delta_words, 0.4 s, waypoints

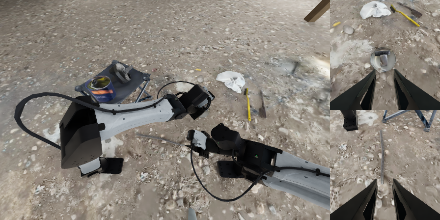R 103 486 58, -71 67 19, 26 1 96, 34. L 170 455 235, 60 71 37, 53 -1 -85, 39. Camera 568, -2 90 44, 100 2 0

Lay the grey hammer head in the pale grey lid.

R right 0 tipaway 0 L left 4 down 8 tipleft 1 open 1
